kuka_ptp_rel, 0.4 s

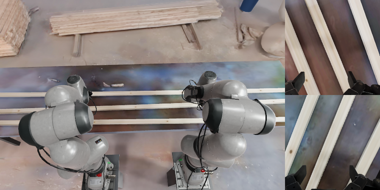R joints -22 -8 10 -156 -3 155 57, 420 -405 132, 11 -7 -99, -92 -38 -7, 89. L joints 36 -9 -24 -156 0 154 -56, 415 410 136, 10 9 -99, 92 -38 6, 89. Camera -175 22 1178, 53 -2 -85, -4 -100 0

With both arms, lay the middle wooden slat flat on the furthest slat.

R: PTP_REL {A1 -0.32, A2 8.22, A3 -0.87, A4 4.57, A5 -0.56, A6 0.38, A7 8.34}
L: PTP_REL {A1 1.11, A2 8.93, A3 1.11, A4 4.24, A5 5.90, A6 0.83, A7 -12.34}
